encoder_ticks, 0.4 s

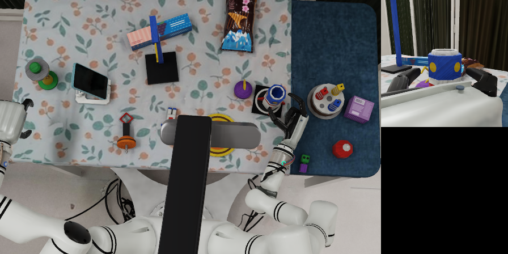R joints 15 -120 18 -67 -61 86 47, 431 -273 88, 77 61 17, 62 -78 0, 66, tips -3 59 131, -2 143 138, -12 91 82, -30 90 78, -49 95 76. L joints -37 -45 39 -108 74 89 1, 324 443 185, 23 -29 -93, 96 -6 26, 64, tips 16 56 135, 17 137 143, 22 87 83, 39 88 76, 57 95 71. Camera 70 -19 1449, 20 1 -98, 5 -100 0
2220,686,2253,1291,1359,3022,2584,66,-3,59,131,-2,143,138,-12,91,82,-30,90,78,-49,95,76,1626,1534,2490,823,2890,3066,2065,64,16,56,135,17,137,143,22,87,83,39,88,76,57,95,71

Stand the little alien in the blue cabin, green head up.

2157,901,2236,941,1516,3014,2456,74,-3,59,131,-2,143,138,-12,91,82,-30,90,78,-49,95,76,1626,1534,2490,823,2890,3066,2065,68,16,56,135,17,137,142,22,87,83,39,88,76,57,95,71
